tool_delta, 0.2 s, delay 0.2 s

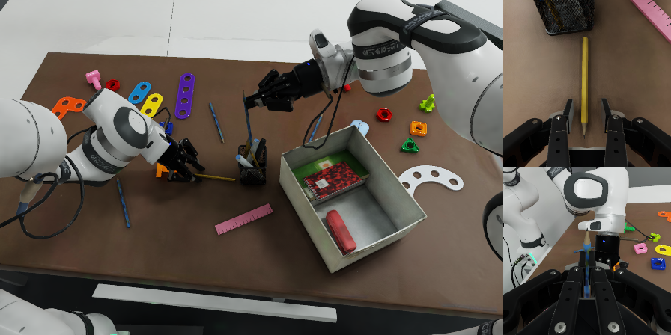R -15 565 504, -93 24 -26, -23 17 96, 6. L -170 830 472, 56 82 -10, -15 -1 -99, 37. Camera 847, -2 86 51, 100 2 0

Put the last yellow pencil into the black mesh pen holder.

R436490507496492505494 L499499502501500501463
